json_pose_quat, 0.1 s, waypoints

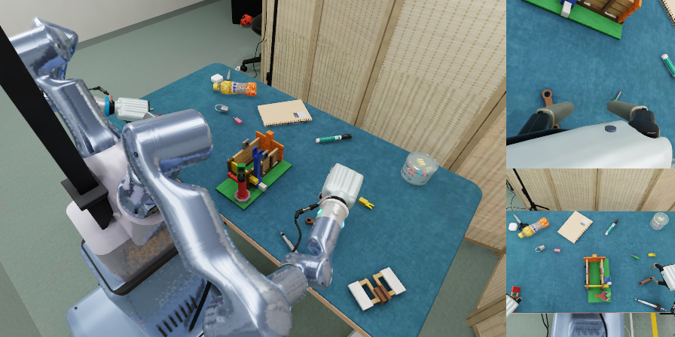R 376 -321 164, 29 49 -82, 89 19 42, 38, tips -6 67 134, -4 127 142, -12 86 85, -30 85 81, -49 91 78. L 223 383 70, 26 16 -95, 75 -65 10, 34, tips -8 67 135, -6 124 142, 5 86 86, 23 87 81, 41 93 79. Camera -130 -521 780, 49 47 -73, 68 -73 0
{"right": {"position": [0.376, -0.321, 0.164], "rotation": [0.031, -0.566, -0.769, -0.295], "gripper": 0.038, "thumb": [-0.006, 0.067, 0.134], "index": [-0.004, 0.127, 0.142], "middle": [-0.012, 0.086, 0.085], "ring": [-0.030, 0.085, 0.081], "little": [-0.049, 0.091, 0.078]}, "left": {"position": [0.223, 0.383, 0.070], "rotation": [0.016, -0.895, -0.418, -0.152], "gripper": 0.034, "thumb": [-0.008, 0.067, 0.135], "index": [-0.006, 0.124, 0.142], "middle": [0.005, 0.086, 0.086], "ring": [0.023, 0.087, 0.081], "little": [0.041, 0.093, 0.079]}}

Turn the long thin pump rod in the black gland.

{"right": {"position": [0.376, -0.322, 0.164], "rotation": [0.033, -0.568, -0.767, -0.297], "gripper": 0.039, "thumb": [-0.006, 0.068, 0.134], "index": [-0.004, 0.126, 0.141]}, "left": {"position": [0.232, 0.404, 0.068], "rotation": [0.022, -0.887, -0.440, -0.137], "gripper": 0.033, "index": [-0.006, 0.123, 0.142]}}
